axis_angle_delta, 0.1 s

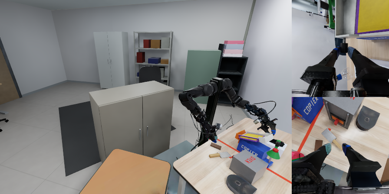R 205 -221 150, 60 25 -76, 38 -92 0, 30. L 427 117 201, 68 -60 -43, -49 7 -87, 21. Camera 590 -1112 843, -76 52 -39, 56 83 0

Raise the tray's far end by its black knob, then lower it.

right position: 0.0 0.0 0.0
left position: 0.1 -0.1 -0.2; rotation: -0.98 -0.14 -0.17 0.4; gripper: 1.5
